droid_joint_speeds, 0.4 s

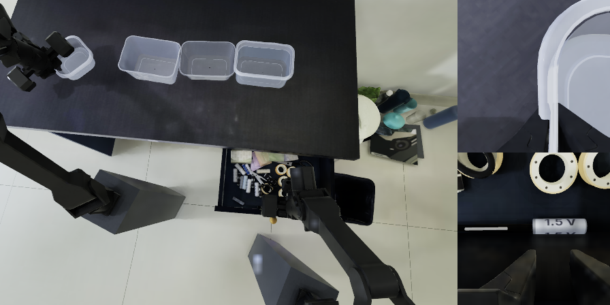R joints 30 104 41 -26 0 8, 219 -187 -60, 2 1 -100, 36 -93 0, 19. L joints 51 116 81 -37 2 -19, 286 652 33, 23 22 -95, 92 -37 14, 1. Camera 148 -13 675, 20 10 -98, 44 -90 0

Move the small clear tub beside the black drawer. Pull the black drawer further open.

[0.07, -0.28, -0.34, 0.05, 0.00, 0.07, 0.78, 0.00, -0.41, 0.36, -0.76, 0.00, 0.03, 1.00]
